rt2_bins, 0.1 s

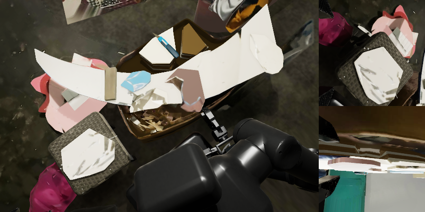R 176 -317 28, 96 -19 -21, 21 0 98, 36. L 310 471 203, 36 -35 -87, -70 -71 -1, 82. Camera 151 -6 1142, 16 -14 -98, -65 -76 0

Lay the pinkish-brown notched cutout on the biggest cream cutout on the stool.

0 130 128 128 128 128 128 143 128 128 128 128 128 128 0
